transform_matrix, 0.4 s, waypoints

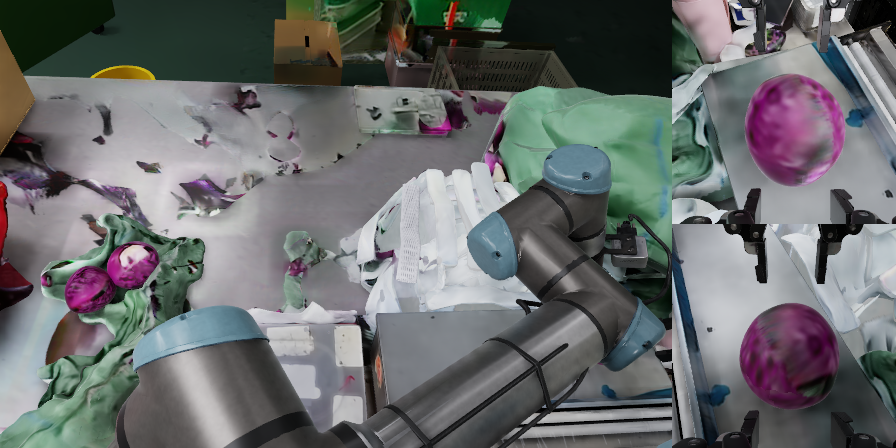R 534 -528 251, 11 52 -85, 98 -22 -1, 52. L 565 -383 255, -9 -40 -91, -98 21 0, 51. Camera 149 21 902, 64 1 -77, 11 -99 8
right matrix: 0.187 0.976 0.108 0.534 0.825 -0.216 0.522 -0.528 0.534 -0.008 -0.846 0.251; gripper: 0.052
left matrix: -0.192 -0.978 -0.088 0.565 -0.893 0.211 -0.397 -0.383 0.406 0.002 -0.914 0.255; gripper: 0.051

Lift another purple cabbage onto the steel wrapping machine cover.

right matrix: 0.223 0.965 0.138 0.518 0.806 -0.262 0.531 -0.363 0.549 -0.007 -0.836 0.293
left matrix: -0.240 -0.965 -0.106 0.557 -0.887 0.262 -0.380 -0.214 0.394 0.003 -0.919 0.299; gripper: 0.052
